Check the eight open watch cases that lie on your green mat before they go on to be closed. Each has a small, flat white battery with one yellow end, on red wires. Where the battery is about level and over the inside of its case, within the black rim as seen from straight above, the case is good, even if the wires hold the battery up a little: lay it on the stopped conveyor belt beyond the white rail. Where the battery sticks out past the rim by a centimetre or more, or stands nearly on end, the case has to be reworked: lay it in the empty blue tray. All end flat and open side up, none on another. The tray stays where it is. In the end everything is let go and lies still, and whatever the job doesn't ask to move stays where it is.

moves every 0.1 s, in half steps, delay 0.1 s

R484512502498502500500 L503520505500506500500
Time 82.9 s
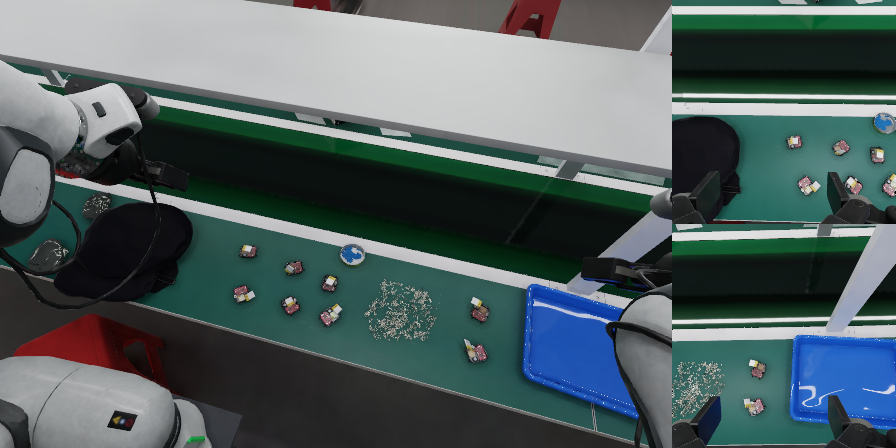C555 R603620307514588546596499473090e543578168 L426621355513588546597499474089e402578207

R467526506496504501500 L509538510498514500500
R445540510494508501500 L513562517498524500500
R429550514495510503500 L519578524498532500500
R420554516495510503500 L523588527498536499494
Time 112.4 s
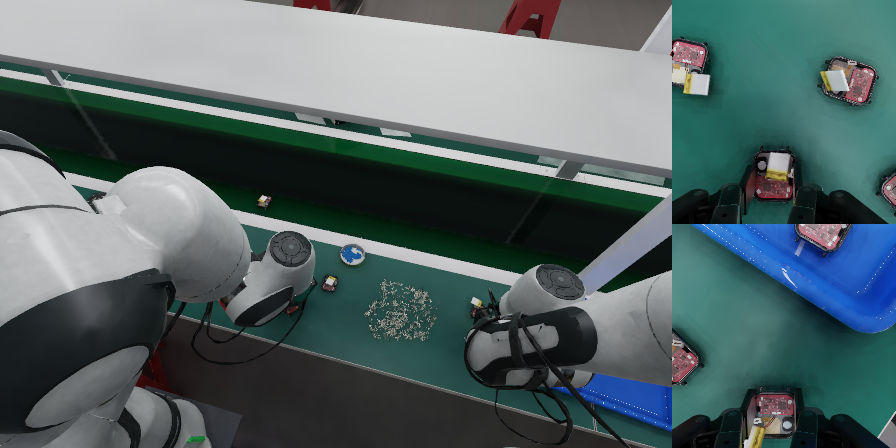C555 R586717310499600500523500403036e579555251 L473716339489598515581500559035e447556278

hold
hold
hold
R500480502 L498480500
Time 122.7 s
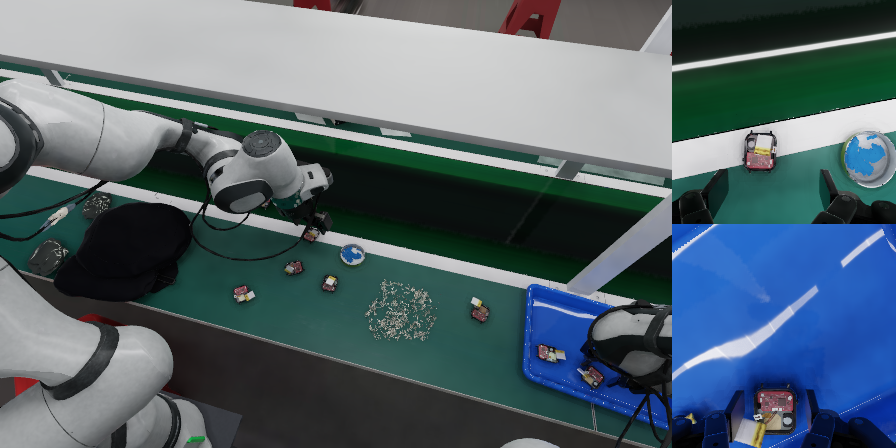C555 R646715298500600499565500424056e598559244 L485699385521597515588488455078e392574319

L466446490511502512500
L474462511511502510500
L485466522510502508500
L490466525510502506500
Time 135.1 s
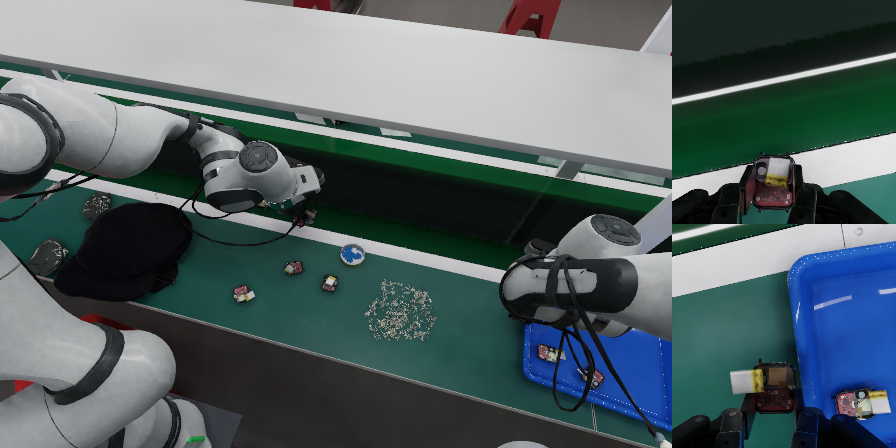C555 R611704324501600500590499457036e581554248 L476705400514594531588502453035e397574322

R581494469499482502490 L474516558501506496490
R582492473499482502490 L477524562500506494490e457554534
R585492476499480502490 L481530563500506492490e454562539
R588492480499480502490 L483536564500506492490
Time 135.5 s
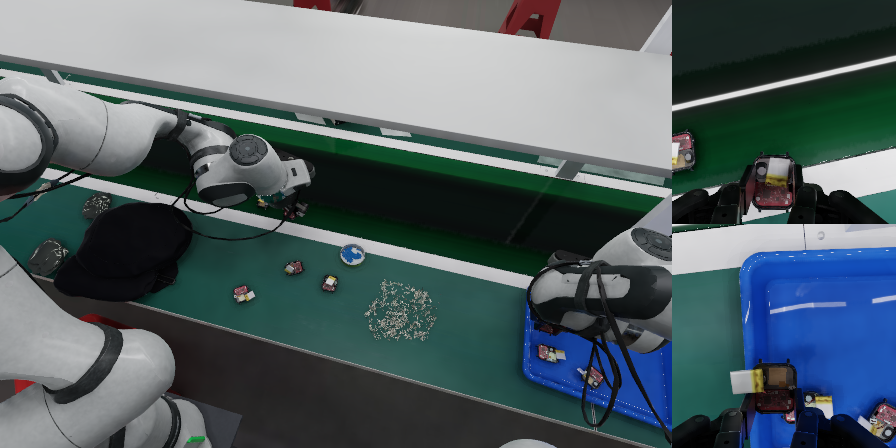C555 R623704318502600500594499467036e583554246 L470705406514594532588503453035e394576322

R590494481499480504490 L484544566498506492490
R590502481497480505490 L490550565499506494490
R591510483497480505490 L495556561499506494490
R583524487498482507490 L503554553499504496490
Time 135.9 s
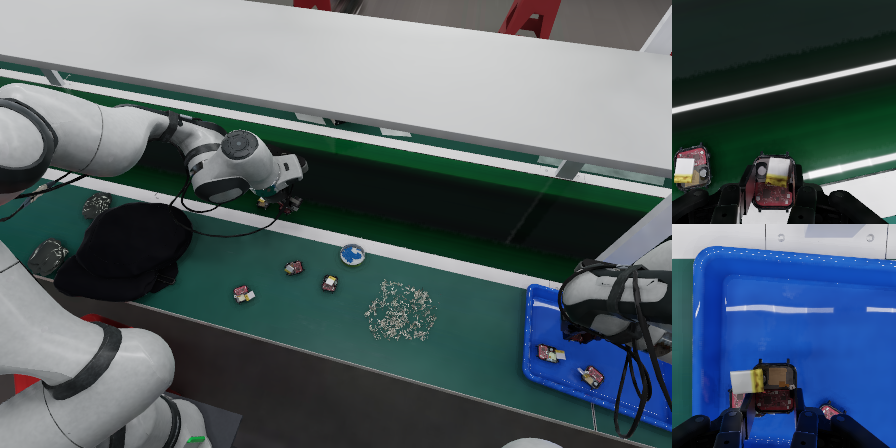C555 R637702312503600500597497478036e587555244 L466708413516593532588501453035e391581326

R572536492498486509490e575530510 L509550543
R557540498498490509490e571530513 L515542535
R543546506498494509490 L513532528
R526548514500496506490 L510526524500506502490
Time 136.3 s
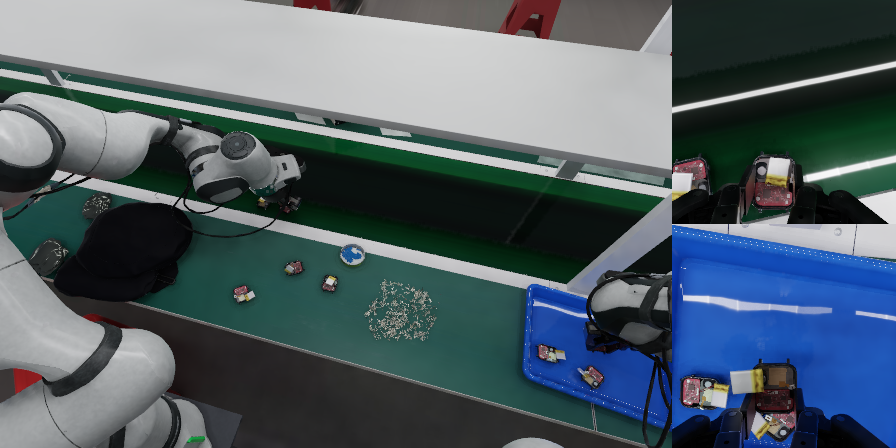C555 R647705308502600499599498484036e593557244 L467712415517593531588499453035e389585329

R517546518 L506522523
R515544519 L505520521
R515538519 L505520519
R511536520 L505520519
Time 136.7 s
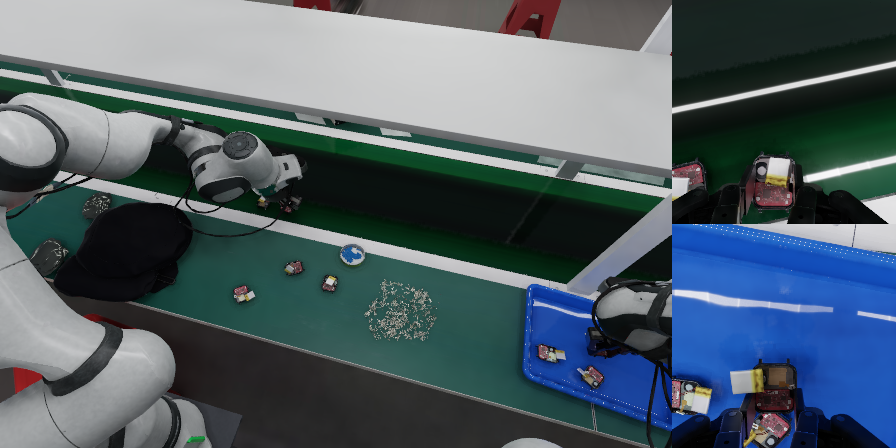C555 R649710307501600499599499485036e598559244 L467713416517594531588500453035e389587330

R509536520 L506520517
R507536521 L505516513
R505536521 L504510507
R505530519 L501504504
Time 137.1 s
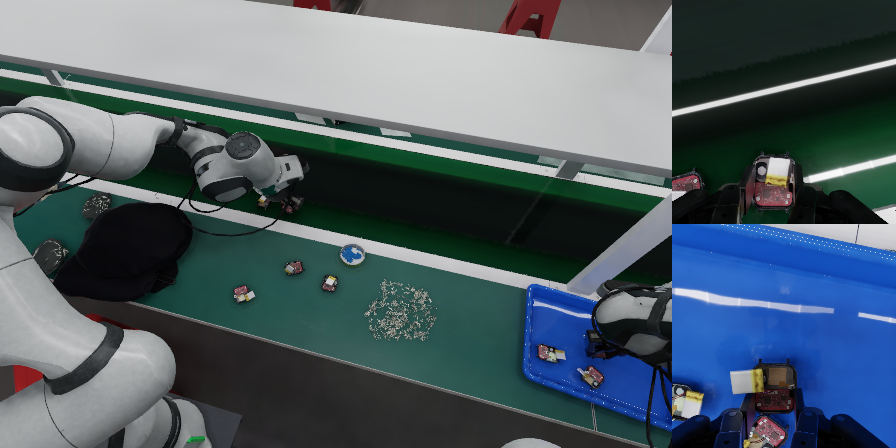C555 R649713307501600500599499487036e600560245 L468716418517594531587500451035e389589331

R507524519
R507520519 L498494499
R507518519 L497492497
R507516519 L497492497
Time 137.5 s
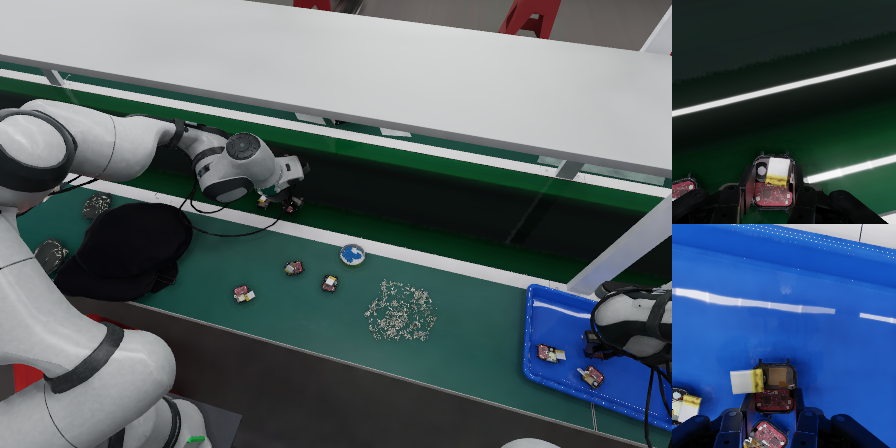C555 R649713308500600500599499487036e602561246 L468716419518594531587500451035e389590332

R506518517 L497492497
R504516516 L497492497
R503514512 L497492497
R501508506 L497492497
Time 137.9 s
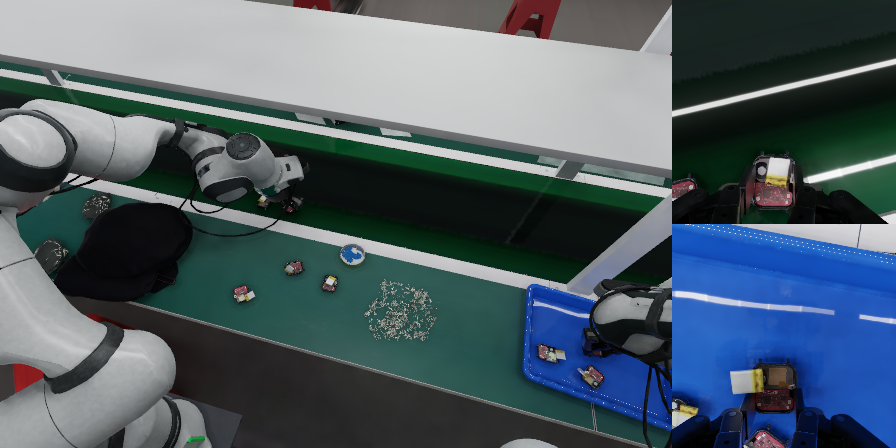C555 R650715310500600500599500485036e603562247 L468716419518594531587500451035e389590332

L497494497
R501496498 L499496494
R501494496 L500498492
R499494496 L500500492
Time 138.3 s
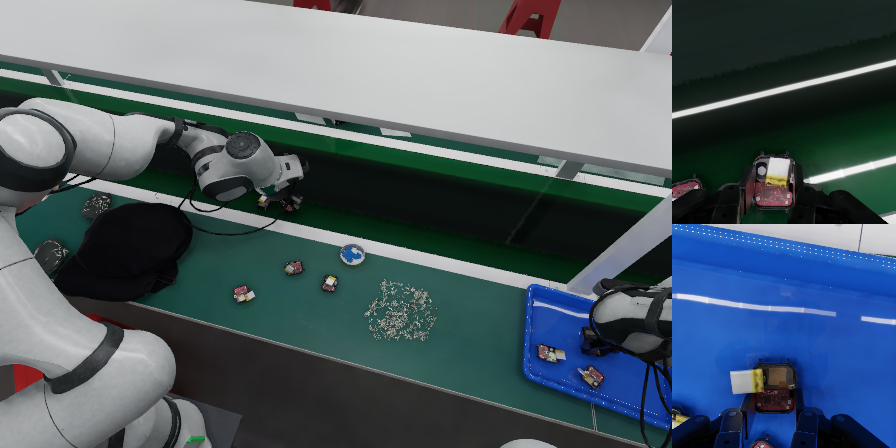C555 R650716310499600500599501484036e605563247 L468715419517593531587501450035e389590332

R499494496 L500500494
R499494496
R499494496
R499494496
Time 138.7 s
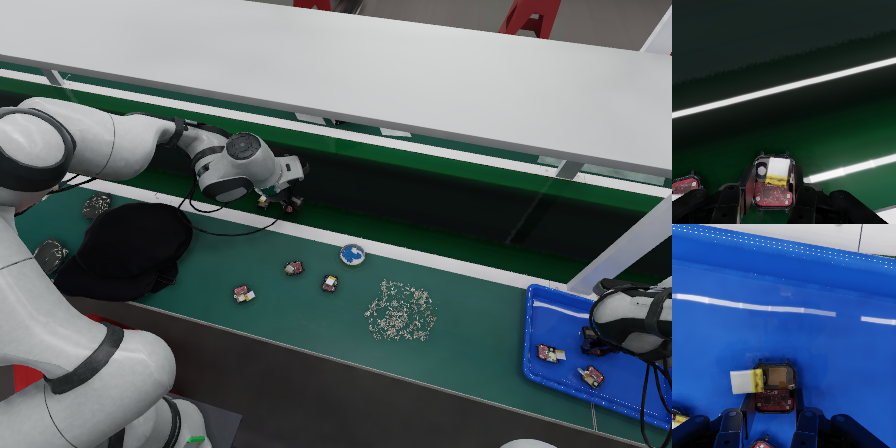C555 R650716310499600500599501484036e605563247 L468715418517594531587501450035e389589331

R499494496
R499494496
R499494496500500498520 L500500500500498498520
R499494496498500499520 L500500500500500498520
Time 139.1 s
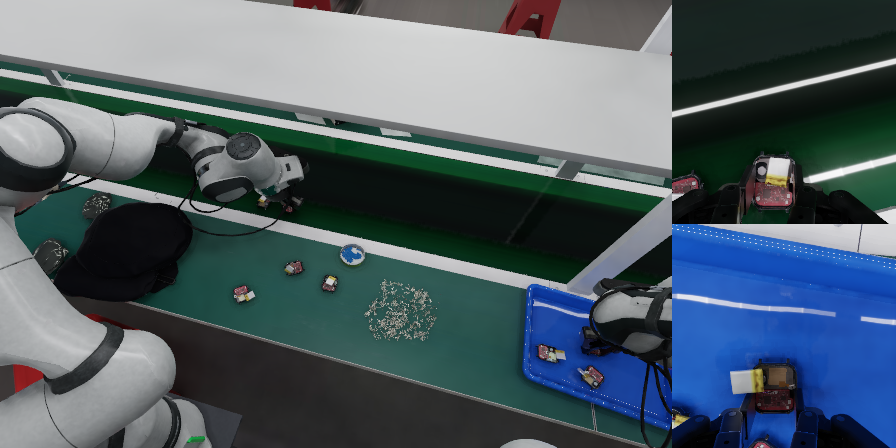C555 R650716310500600500599500485039e604563247 L468715418517594531587501451038e389589331

R497496495498500500520 L500500500500500498520
R495498495498500500513 L500500500500500498514
R495500495
R493500496
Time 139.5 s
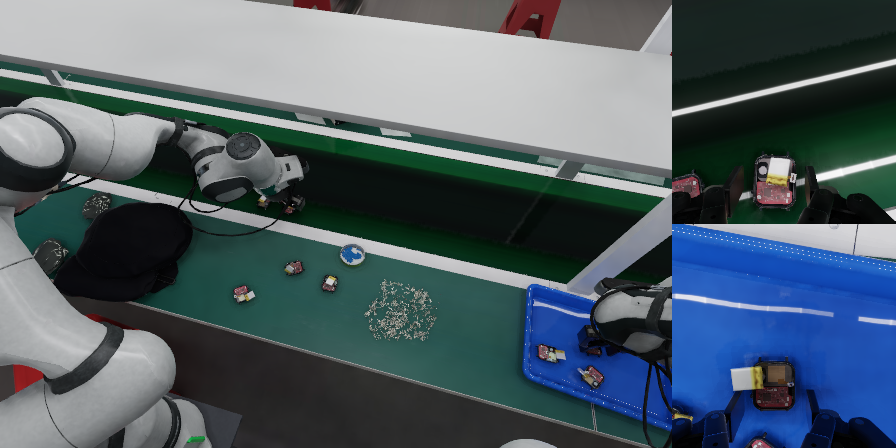C555 R651716310500600500599500485056e604563247 L467715418517594531587501451055e389589331

R493500498
R495500497
R496500499
hold
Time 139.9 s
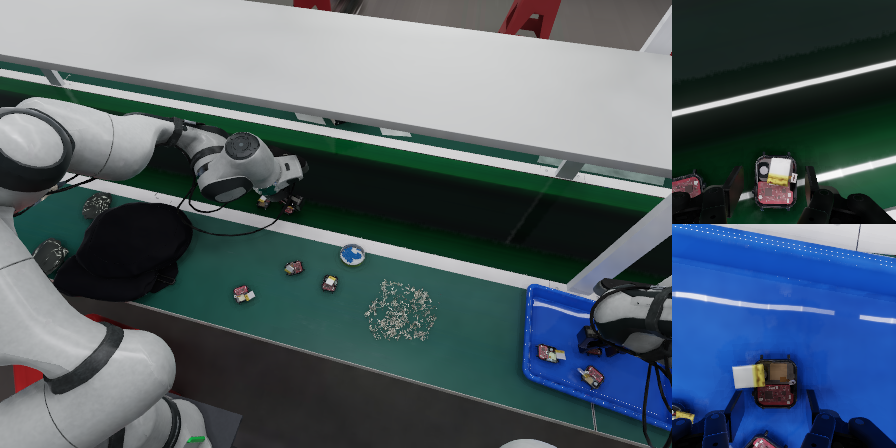C555 R650716310500600499599500485056e604563247 L467715418517593531587500451055e389589331

hold
R498478500 L497484488
R496456501 L492466475
R476440504 L477450458
R456430507 L461438446
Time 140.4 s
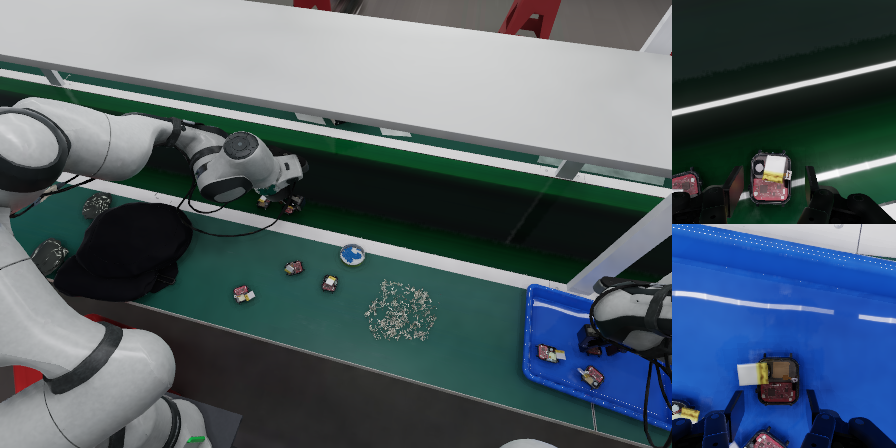C555 R649712311501600498599499485056e600561247 L468712416519593531588498452055e387587329

R434442507502498501500 L442438436
R419456506502494501500 L432442429501502506500
R412472504502494501500 L425448426502500508500
R409484507503492503500 L423454427500498508500
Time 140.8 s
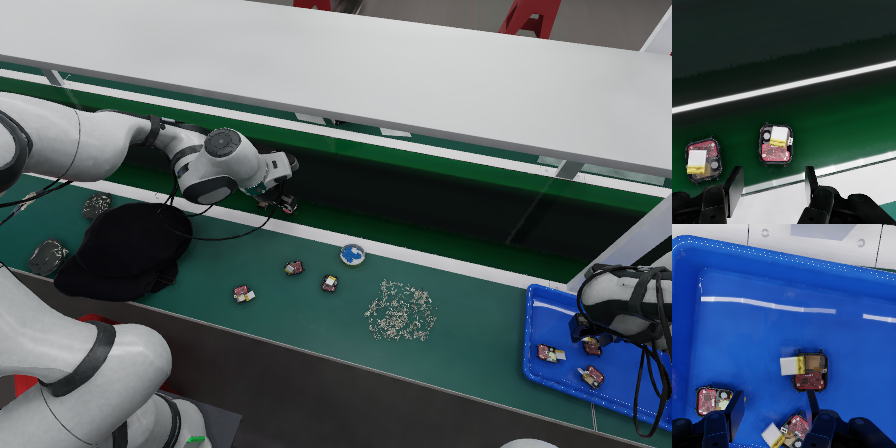C555 R638705313501600498599499486056e590556246 L461703408520593531588498452055e384578319

R410492511503492503500 L419456434500498506507e489432410
R411494516504492501500 L417456443500498506507e489440408
R413496522506494500500 L414456454500498506509
R414496526508494500500 L412456461
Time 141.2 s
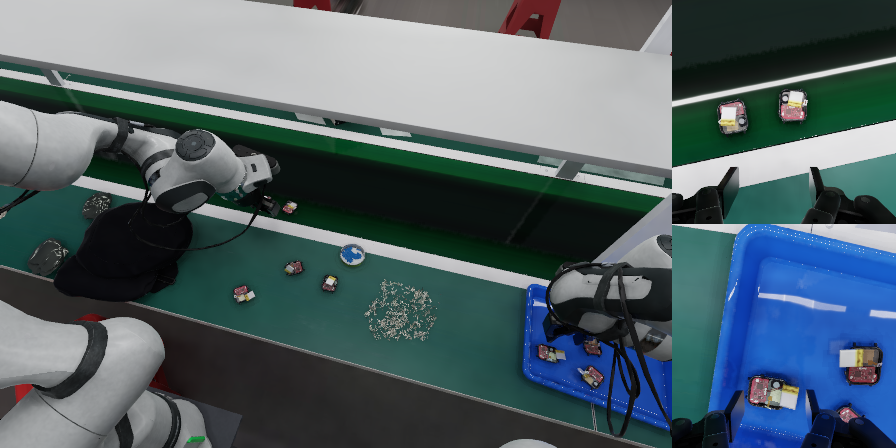C555 R623705313500600496600500490056e582554246 L450697399518593531589499454063e381569306

R412494529508496500506 L412456469499498504506
R412494529508496498506 L411458475499496504500
R413492531508496498506 L411458482499496504508
R413492531508496498500 L410460486497496505500
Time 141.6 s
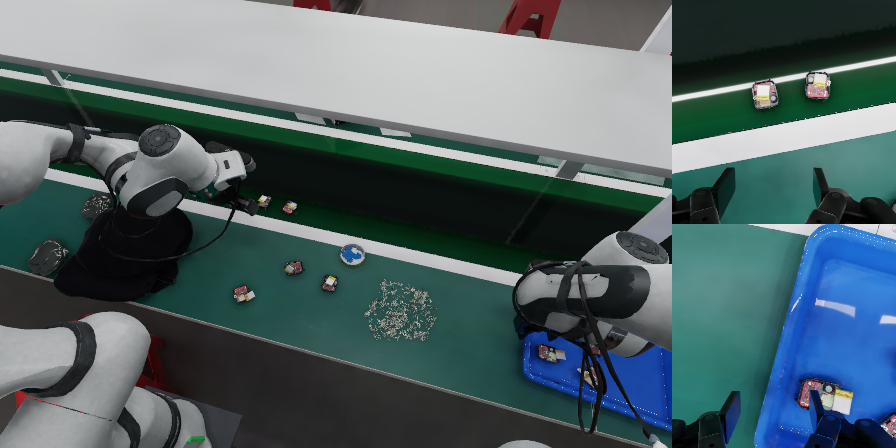C555 R609705315499600496600500494062e576553246 L437689395516593532590499456069e377565293

R415492532508496498500 L411460490497496503507
R415492532508496498500 L415460491
R414492534508496500500 L418460494498498499507
R412492535508494500500 L423460497497498497505
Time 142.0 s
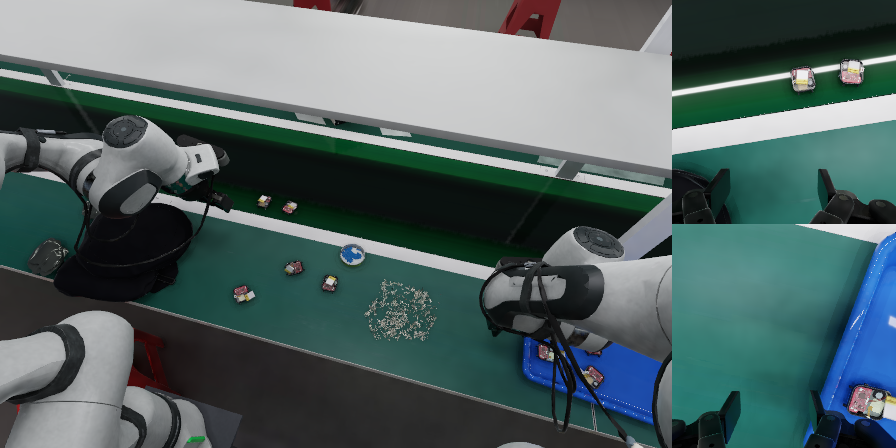C555 R593705317500600495600500498062e569552246 L419683394510594532591504459078e373564281

R412492537508494500500 L426462500496498493508
R410492537510494499500 L425464505496498493500
R410492537510496499506 L422464512498498490508
R409492538509496502506 L422466518498498492500
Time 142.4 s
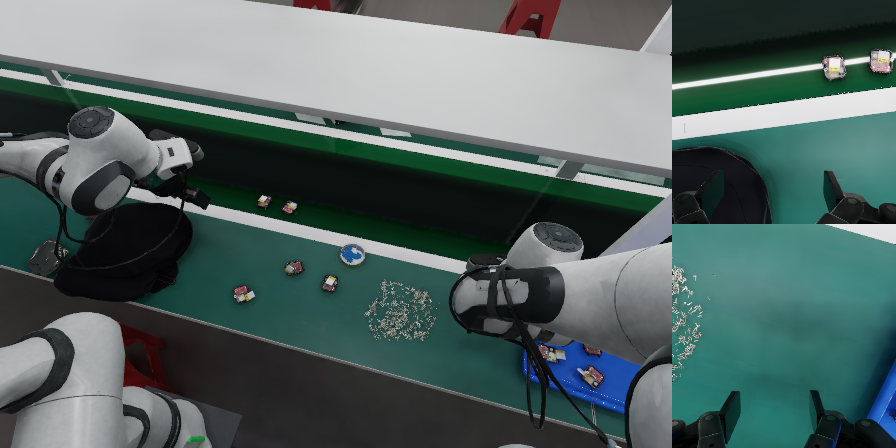C555 R581706320501600495600500502063e566552246 L408680394509595531592504462084e369565274

R409492538509496502507 L419468523498498492505
R407492540509494502500 L420472525498498492500
R406492543509494502500 L418478527498498492500
R404492545509492502500 L417486530498498492500
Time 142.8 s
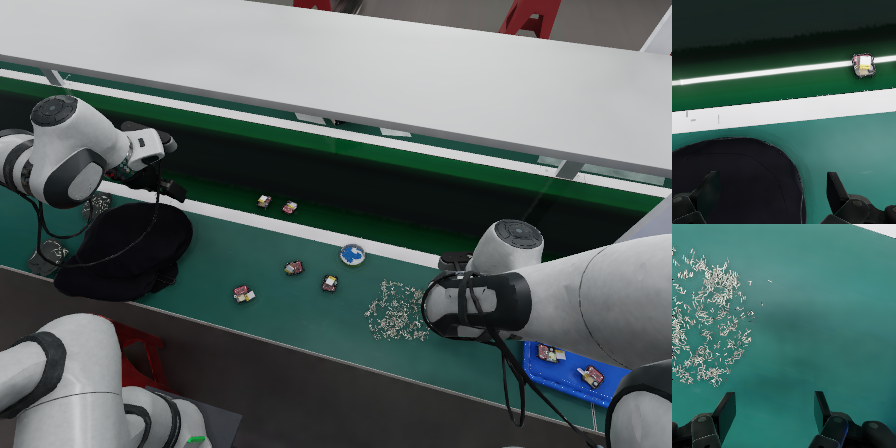C555 R568706321501600495600499504070e563552247 L394676396508595531593504464089e365568270

R403492548509492504500 L415492530496498493500
R398494553510492506500 L415494532496498493500
R395494556508492508500 L416496534496498493500
R387496558507492511500 L416496536498498492500
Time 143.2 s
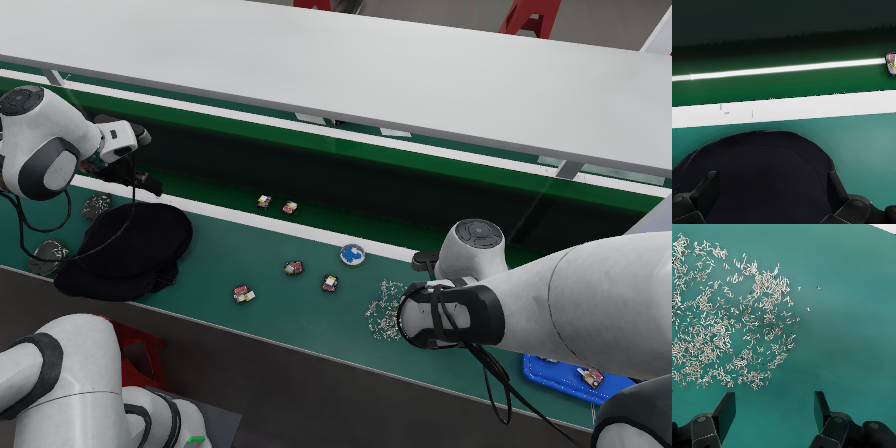C555 R555705323506600497599494509070e561552248 L377674399507595530595504468089e361571269

R381500559505492513500 L419498539498498492500
R379502558503492514500 L422500541498498490500
R378502554502492514500e542522568 L422502543496498491500
R379502552500492515500e536524569 L420502543496498491500e461544533
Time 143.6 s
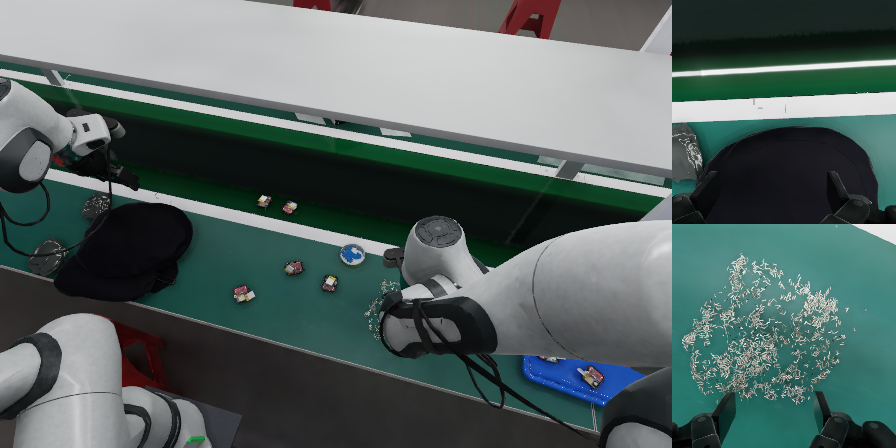C555 R540705326506600500599495513070e563553251 L363673402506595530596504471089e358574270

R383504551497492513500 L420504543496500493500
R384504548499492511500 L418504544498500492500
R384506548497492511500 L418504544498500492500
R386508546497492511500 L416506544498500492500
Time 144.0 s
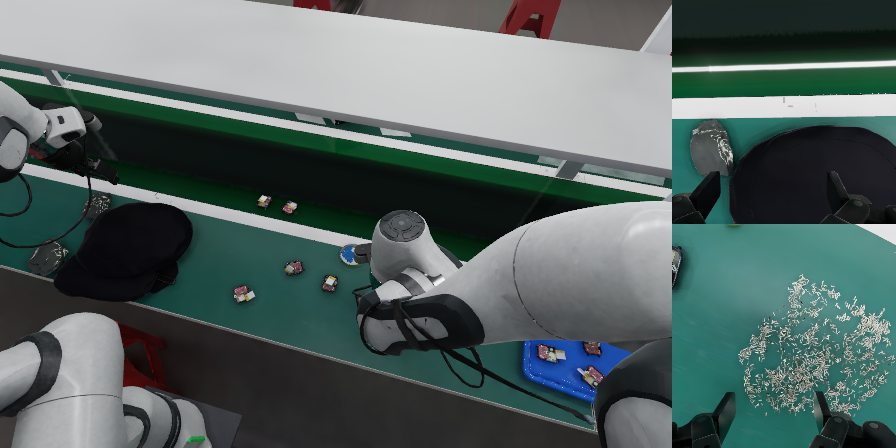C555 R527705329505600501598495517070e564555256 L351672406505595530596504473089e356576272

R386510546497492511500 L417506546498500492500
R386512548497494511500 L417508546498500492500
R386512546496494509500 L425508544498500490500
R386514546496494509500 L430510543498500490500
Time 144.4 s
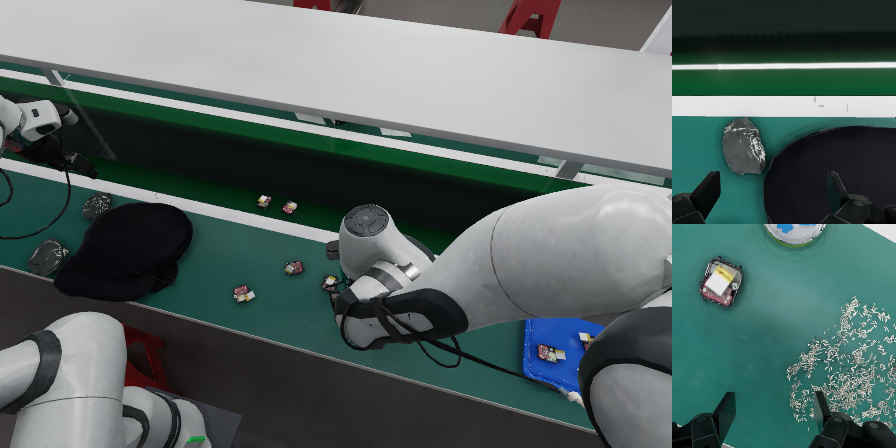C555 R513704332504600501598496521070e563558263 L337671409504595529597503475089e353580274

R384514546496492509500 L456512536498502492500
R384514546496492509500 L479514530498502492500
R387516543496494507500e479552578 L498514523499502494500
R387518543496494507500e474554577 L505514519497504495500
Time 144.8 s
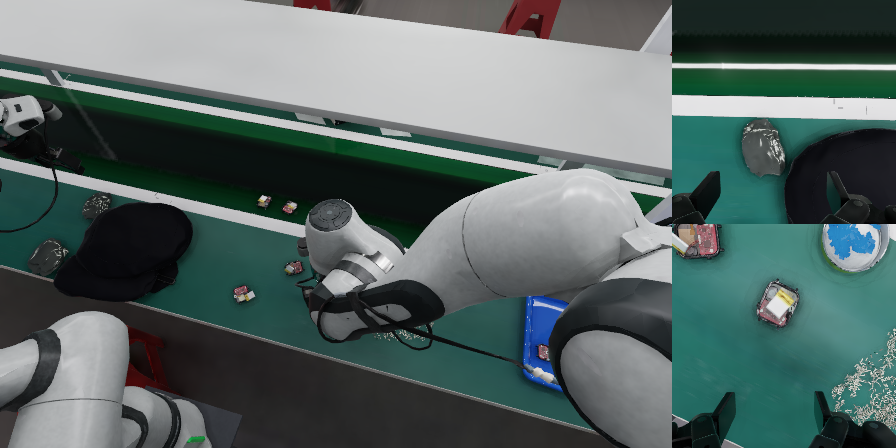C555 R498704334503600502597497526070e561562270 L331671412506595530597502475089e351584277

R387520543496494507500 L504512516497504495500
R389520543495494505500 L502512516
R390522545495494505500 L500510516
R388524545495496505500 L501508512
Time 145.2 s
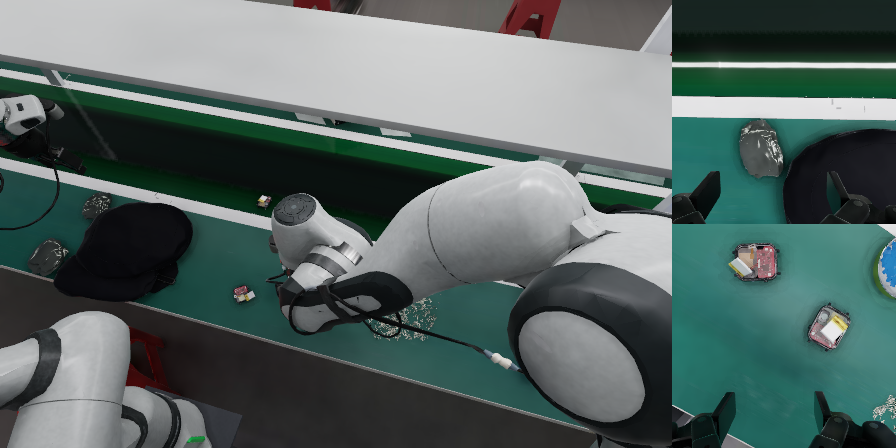C555 R484704337503600502595497530070e556566276 L332672413507596528597501474089e350585278

R390526545495496505500 L500504506
R389528543495496505500
R389528543495496505500
R392530544495496505500 L499496496
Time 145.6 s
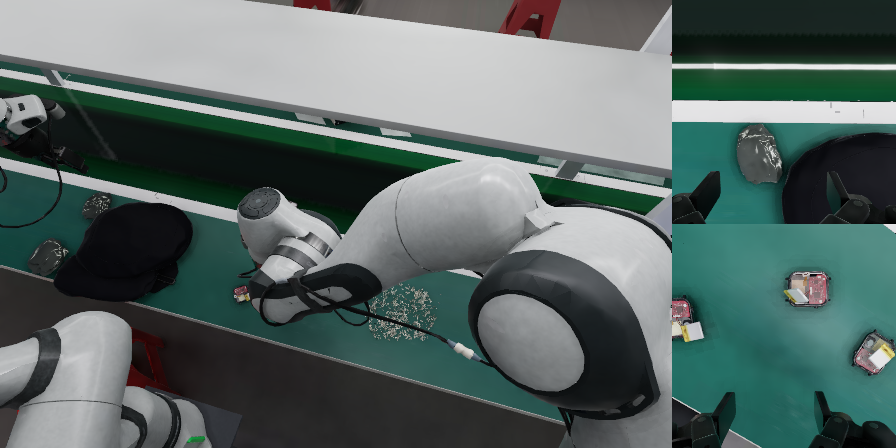C555 R469703340502600502595497533070e550572281 L332673414509596528596499474089e349587280

R394530544495496503500 L501496496
R395532543495496503500e439578551 L501496496
R421532539495498503500 L501496496
R428534535495498503500 L501496496
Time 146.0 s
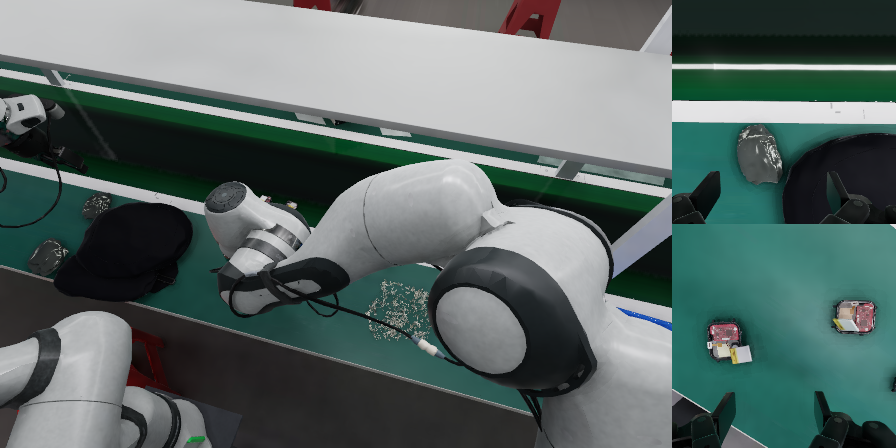C555 R455703343502600502593497536070e543578285 L331673414509596528596499474089e349587280

R438532530493498504500 L501496496
R441532529493498504500 L501496496
R447532528493500504500 L501496496
R453532526495498503500 L501498496
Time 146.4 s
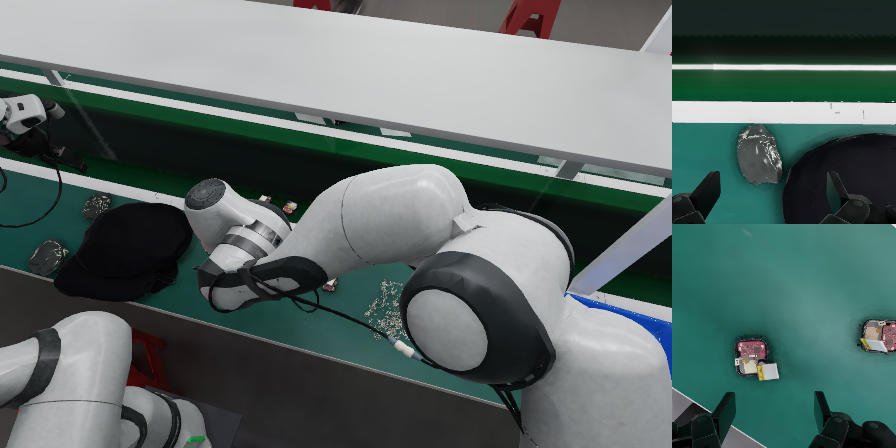C555 R448703344502600502593498536070e539582287 L332673414509595528596499474089e349587280

R459534525495498503500 L500498494
R465534523494498501500 L499500494
R469534524494498501500 L500500494
R471534524494498501500 L500500494
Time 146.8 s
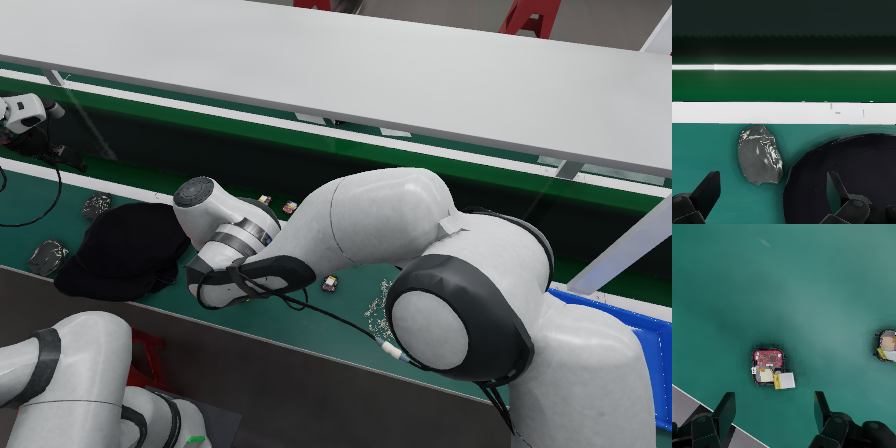C555 R444703345502600502593498537070e536584288 L332672414509596528596499473089e349587280

R471534524495498503500 L501502496
R473534523
R481534521
R487534522
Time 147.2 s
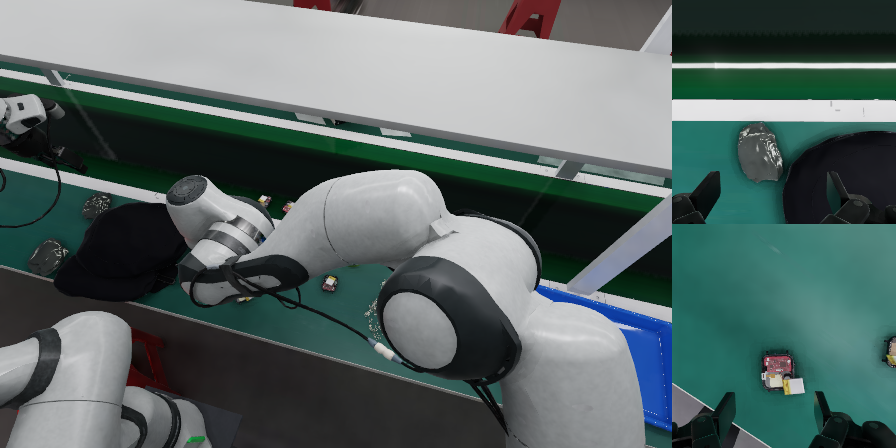C555 R441703345501600502593499537070e534586288 L332673413508596528596499473089e349586280

R491534521
R492534518
R492534518
R492534518
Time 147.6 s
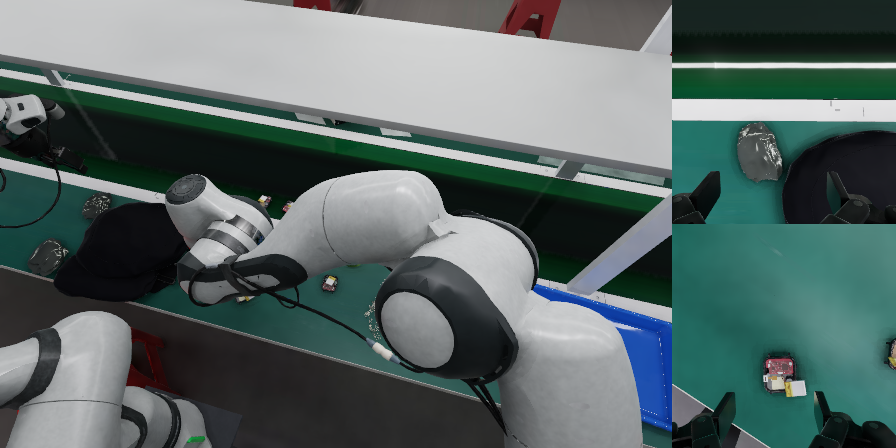C555 R441703346501600501593499537070e534587289 L332673413508596528596499473089e349586280

R492532517
R493526512
R493516506
R497504503
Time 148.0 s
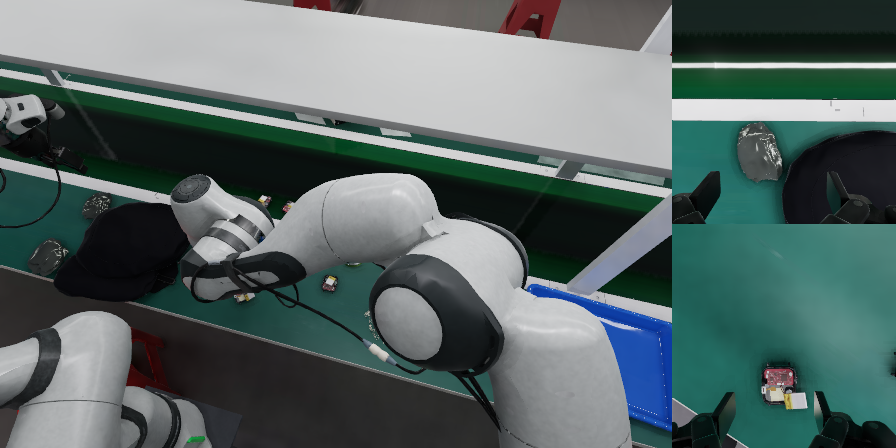C555 R440708348500600499593500537070e533590291 L332673413508596528596499473089e349586280

R500496500
R501492498
R503492497
R505494497
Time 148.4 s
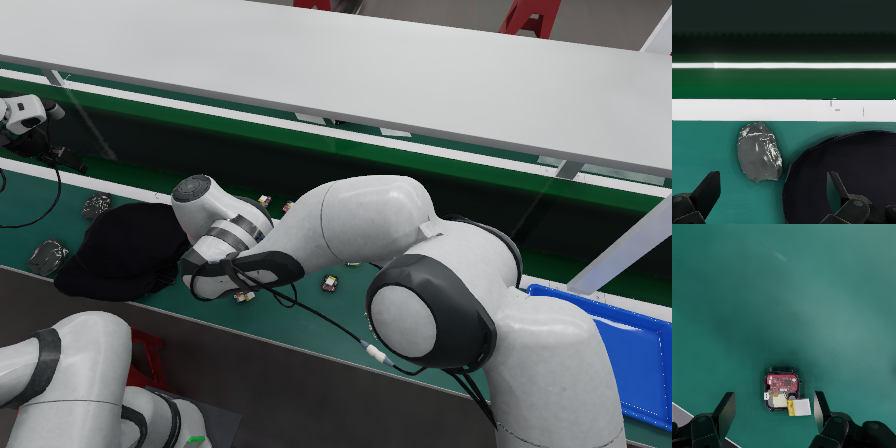C555 R439708348500600499593501538070e533592291 L332673414508596528596499474089e349586280

R506494499
R506494499
R505494497
R505494497
R505496497
R505498497
R505500495
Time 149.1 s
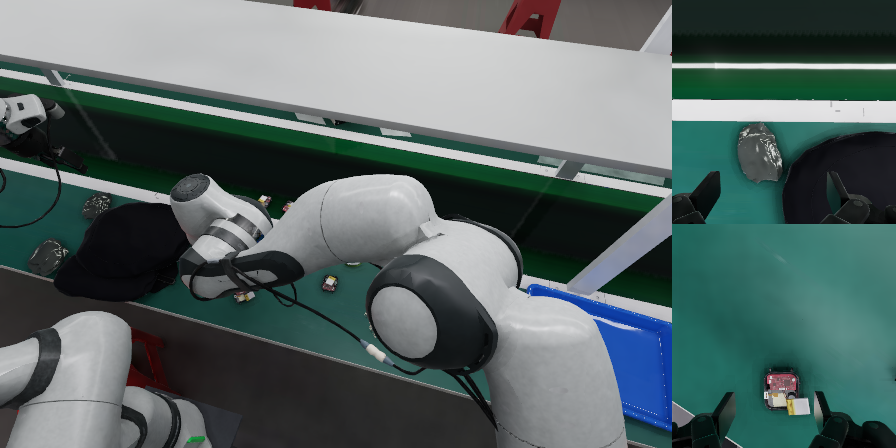C555 R439707349500600499593500538070e533591291 L332673414508596528596499474089e349586280

R505502495
R505502495
R503500497
hold
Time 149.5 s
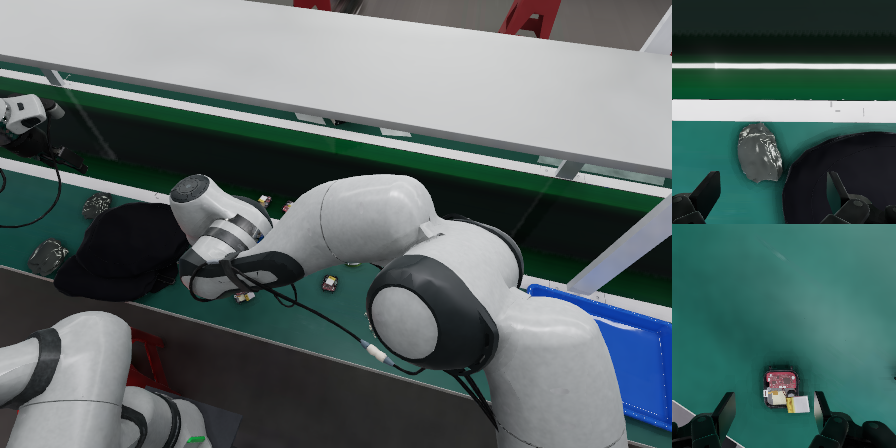C555 R440708348500600499592500538070e533591291 L332673414508596528596499474089e349586280

hold
hold
hold
hold
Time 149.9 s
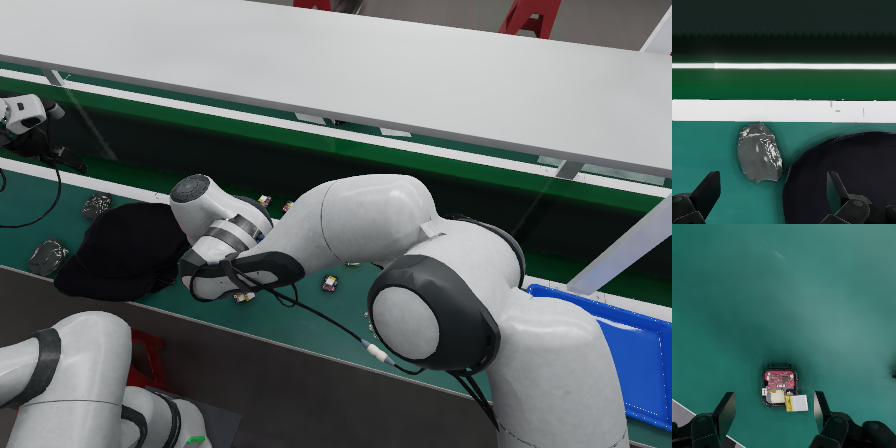C555 R440707348501600499592500538070e533591291 L332673414508596528596499474089e349586280

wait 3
R495516505
R496528509
R495534512500498500500
R493542514
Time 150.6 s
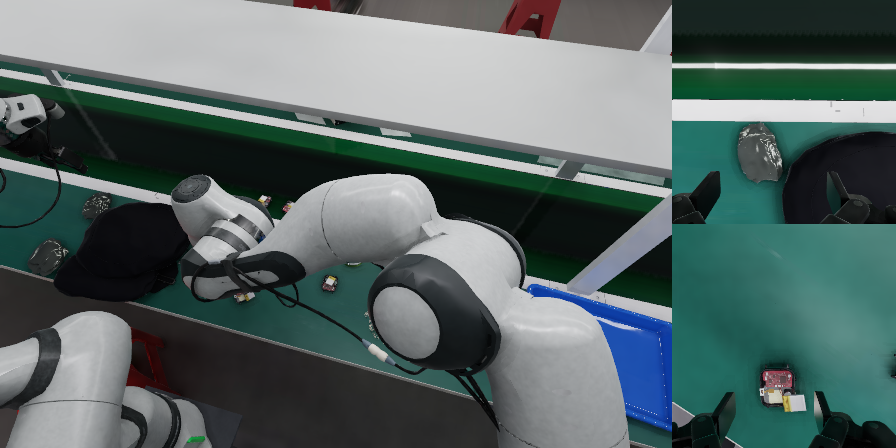C555 R441708348501600499593499538070e533591291 L332673414508596528596499474089e349586280

R491544513
R486544512
R485542512
R485536512
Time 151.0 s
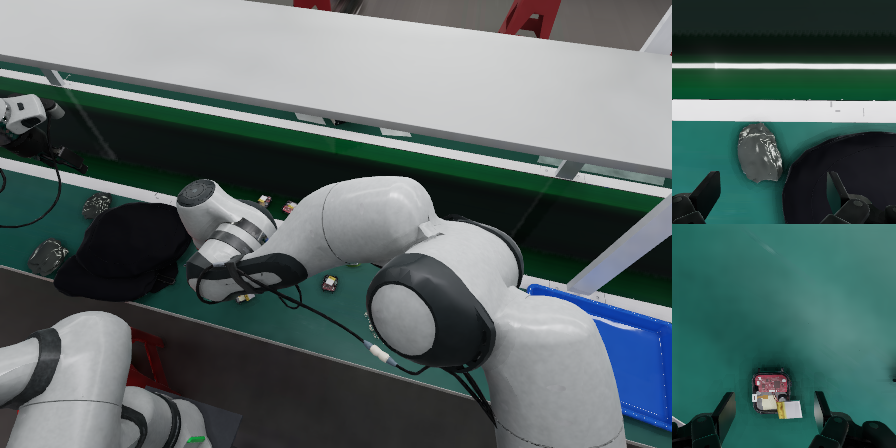C555 R442712348501600499593499538070e533593292 L332673414508596528596499474089e349586280

R482534511
R482534511
R482534511
R482530511
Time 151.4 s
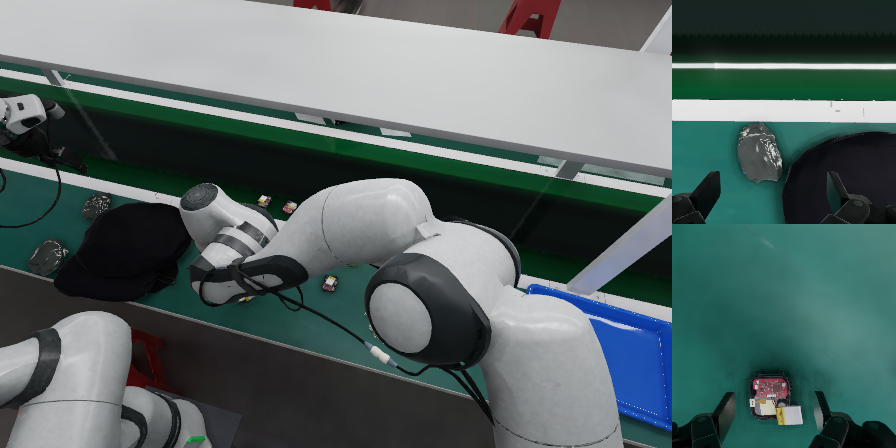C555 R442715348501600499592500538070e533594293 L332673414508596528596499474089e349586280

R483524513
R483520513
R483518513
R485516512
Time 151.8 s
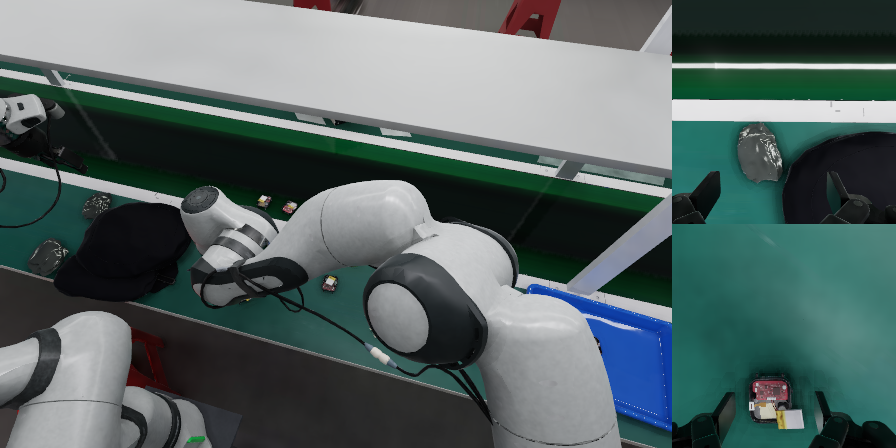C555 R442716348501600499592499538070e532595293 L332673414508596528596499474089e349586280

R486512512
R490508509
R495502505
hold
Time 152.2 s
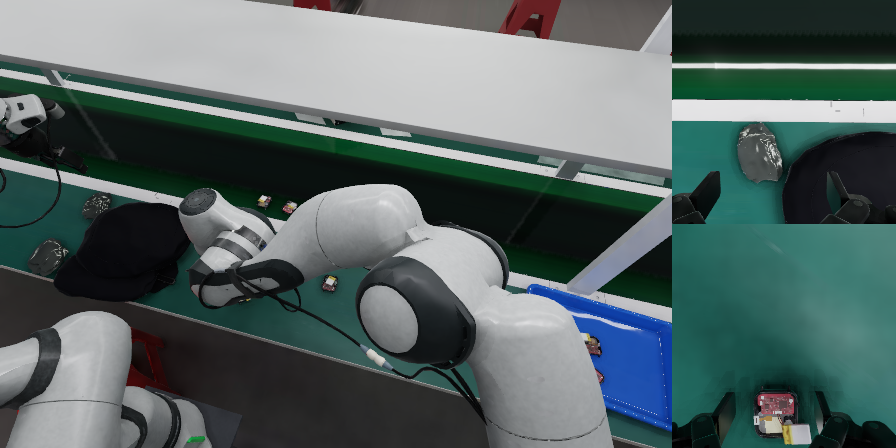C555 R440718350500600499592500538070e531597293 L332673414508596528596499474089e349586280

R504496499
R505496497
R505496497
R505496497
R505496497
R505496497
R505496497
R505496497
R505496497500500500460
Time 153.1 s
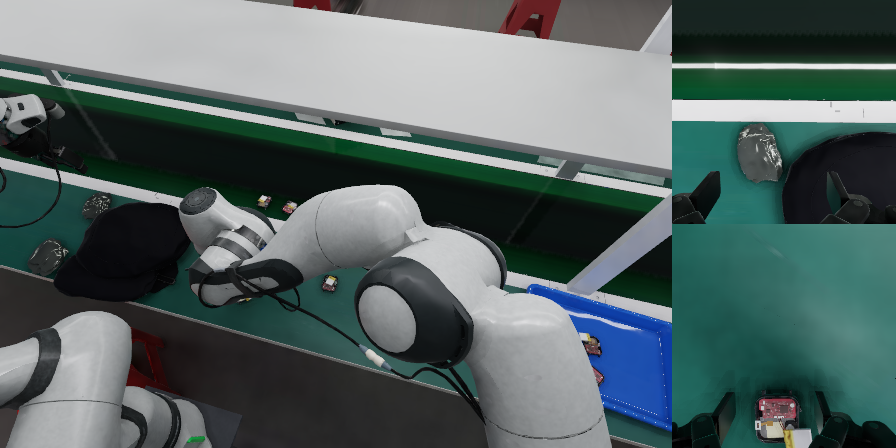C555 R439718350500600500592500538070e530598294 L332673414508596528596499474089e349586280

R505496497500500500460
R505496497500500500460
R505496497500500500460
R505496497500500500464
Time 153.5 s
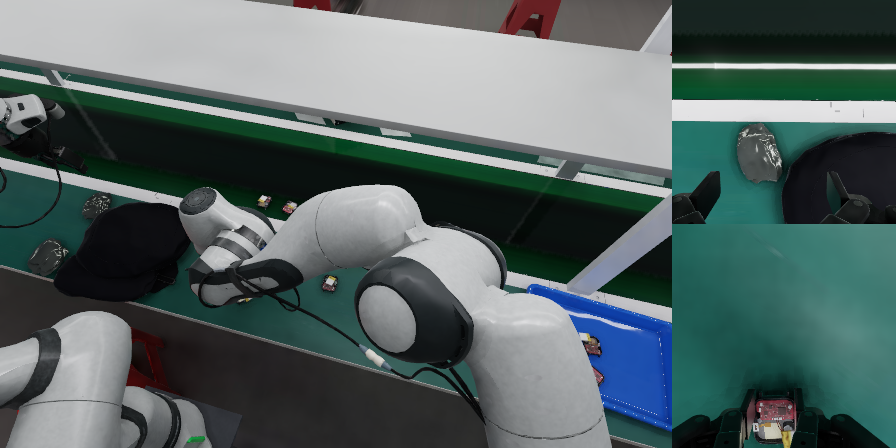C555 R439718350500600500592500538036e530598294 L332673414508596528596499474089e349586280

R505498497500500500464
R505498497500500500464
R505500497
R503500497
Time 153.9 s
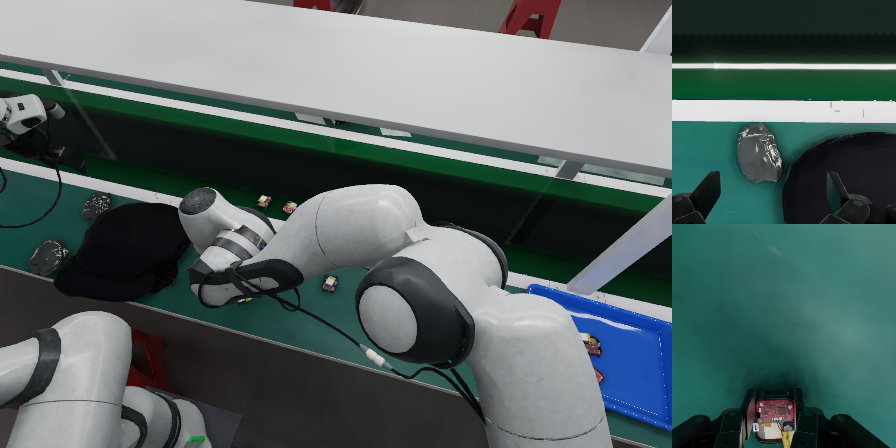C555 R440718350501600500592500538036e531597293 L332673414508596528596499474089e349586280

hold
hold
R498478500
R498456500
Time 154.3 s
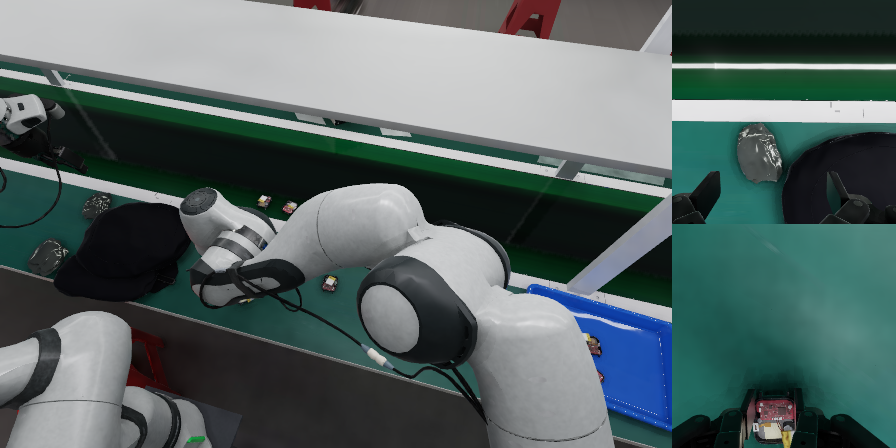C555 R440717350501600500592500538036e532595293 L332673414508596528596499474089e349586280

R516436498500500500490
R535424493498498500490
R563432488498496499490
R582446481496492499490
